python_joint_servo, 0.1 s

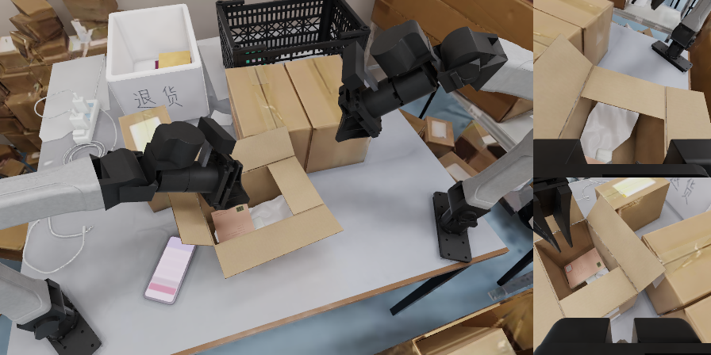R joints 1 79 90 -56 0 0, 142 -176 289, 29 65 -70, 91 -42 -1, 0. L joints -19 89 74 -18 5 -12, 103 49 210, 15 -82 -56, -92 -32 22, 25. Camera -248 83 766, 56 -14 -81, -25 -97 0
right.servo_j([0.014, 1.380, 1.579, -0.977, -0.006, 0.002])
right.gripper.move(0.000)
left.servo_j([-0.324, 1.562, 1.292, -0.321, 0.086, -0.216])
left.gripper.move(0.025)

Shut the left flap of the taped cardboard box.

left.servo_j([-0.353, 1.497, 1.293, -0.329, -0.014, -0.162])
